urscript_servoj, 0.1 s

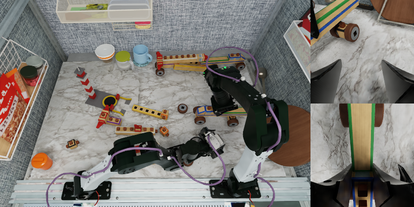R joints 12 105 83 -75 26 104, 321 -277 96, 0 -44 -90, -100 0 0, 32. L joints -75 137 70 66 -14 7, 202 -264 59, 49 -87 -1, -87 -48 -14, 69. Camera -117 3 859, 54 1 -84, -1 -100 -2
servoj([0.2160, 1.8252, 1.4560, -1.3108, 0.4487, 1.8091]) # right
rq_move(158) # right
servoj([-1.3156, 2.3826, 1.2150, 1.1472, -0.2490, 0.1267]) # left
rq_move(47) # left

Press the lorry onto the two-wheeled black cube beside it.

servoj([0.2095, 1.8254, 1.4354, -1.2868, 0.4523, 1.8029]) # right
rq_move(255) # right
servoj([-1.3156, 2.3832, 1.2158, 1.1472, -0.2476, 0.1268]) # left
rq_move(45) # left
